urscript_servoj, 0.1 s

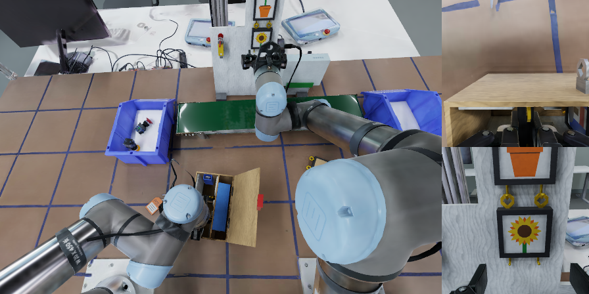R joints 101 -54 96 -204 -103 4, 795 -148 283, 95 -4 -32, -4 -100 0, 87. L joints -120 -85 -135 -51 91 -111, 245 78 95, -1 1 -100, 99 -15 -1, 17. Camera 183 -26 814, 41 5 -91, -1 -100 -6
servoj([1.7636, -0.9451, 1.6707, -3.5584, -1.8013, 0.0614]) # right
rq_move(3) # right
servoj([-2.0989, -1.4913, -2.3539, -0.8843, 1.5812, -1.9294]) # left
rq_move(206) # left

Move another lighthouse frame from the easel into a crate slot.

rq_move(1) # right
servoj([-2.0990, -1.4857, -2.3500, -0.8936, 1.5813, -1.9295]) # left
rq_move(163) # left
